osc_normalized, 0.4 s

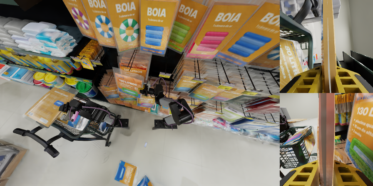R 284 26 1043, 31 95 -3, 94 -31 -17, 15. L 64 644 1056, -19 98 0, 11 2 99, 12. Camera -90 7 1731, 43 2 -90, 3 -100 -1

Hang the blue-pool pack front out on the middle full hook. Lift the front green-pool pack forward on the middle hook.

[0.000, 0.002, 0.003, 0.006, -0.004, 0.008, 0.99, -0.001, -0.002, 0.000, 0.004, 0.000, 0.003, 1.00]
